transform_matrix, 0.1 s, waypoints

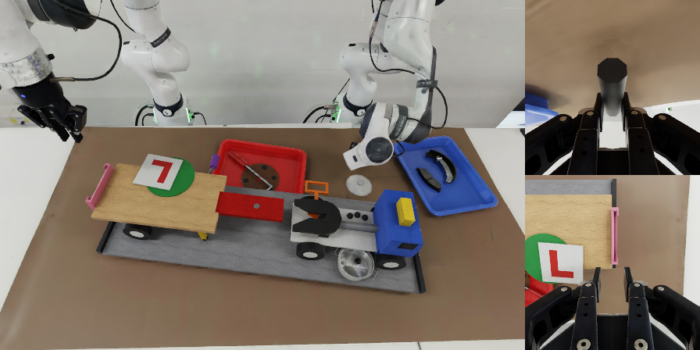R 539 -478 387, 0 -1 -100, -15 -99 1, 28. L 307 371 44, -61 29 -74, -44 -90 2, 20. Camera 1029 -78 907, -58 5 -81, 4 100 3
right matrix: 0.988 -0.151 -0.003 0.539 -0.151 -0.988 -0.006 -0.478 -0.002 0.006 -1.000 0.387; gripper: 0.028
left matrix: 0.660 -0.443 -0.607 0.307 -0.338 -0.896 0.287 0.371 -0.671 0.016 -0.741 0.044; gripper: 0.020

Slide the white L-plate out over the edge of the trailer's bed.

right matrix: 0.989 -0.151 -0.002 0.540 -0.151 -0.988 -0.006 -0.478 -0.001 0.007 -1.000 0.387
left matrix: 0.664 -0.449 -0.598 0.310 -0.326 -0.893 0.309 0.381 -0.673 -0.011 -0.740 0.027; gripper: 0.000
